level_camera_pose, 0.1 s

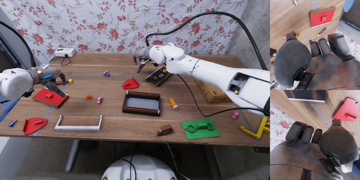R 14 515 673, -8 99 14, 13 15 -98, 55, tips -45 -129 238, -46 -198 239, -13 -139 139, 5 -144 129, 24 -149 124. L -346 460 437, -8 100 5, -37 -8 93, 61, tips -63 133 227, -64 206 227, -25 148 130, -6 153 123, 13 163 111. Camera 617, -1 73 69, 100 1 0
R504629418492599514513515402055t500500500i500500500m500500500r500500500l500500500 L413615359492600505463492593061t500500500i500500500m500500500r500500500l500500500

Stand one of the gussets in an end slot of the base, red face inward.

R498631415507598517522515404048t501498500i501502500 L410618354477597502467490594053t501502500i501498500
